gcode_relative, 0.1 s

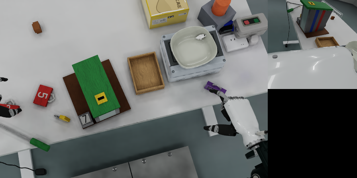R 318 -279 171, 45 78 -43, 89 -36 29, 94, tips -27 100 164, -21 208 169, -33 125 126, -53 131 115, -72 137 105. L 518 274 128, 13 -65 -75, 98 20 -1, 95, tips 27 92 191, 24 216 194, 39 130 153, 60 135 147, 81 139 140. Camera 155 -14 1118, 28 -7 -96, -25 -97 0

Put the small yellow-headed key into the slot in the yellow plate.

T2 G91 G1 X-5.2 Y-8.6 Z-4.0 A1.9 B-0.5 C-3.2 S86.8
T2 M100 (index) 0.5 -1.5 1.1
